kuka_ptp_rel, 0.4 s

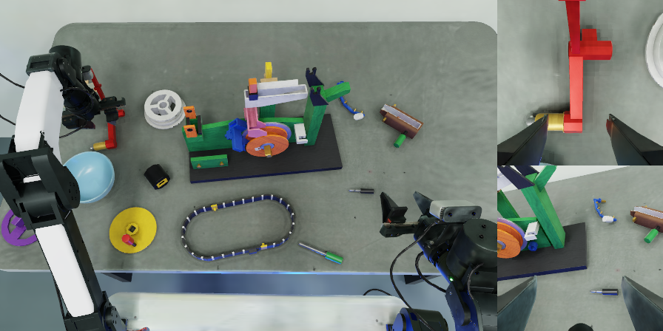R joints -4 26 32 -31 -18 9, 239 -268 203, 86 24 -45, 13 -95 -27, 69. L joints 11 131 122 -72 5 0, 474 388 73, 13 -5 -99, 19 -98 8, 50. Camera -2 7 851, 43 2 -90, 2 -100 -1

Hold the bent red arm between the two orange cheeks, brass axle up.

R: GRIP(69.5)
L: PTP_REL {A1 0.02, A2 0.04, A3 -0.67, A4 0.68, A5 0.00, A6 0.02}
L: GRIP(49.8)
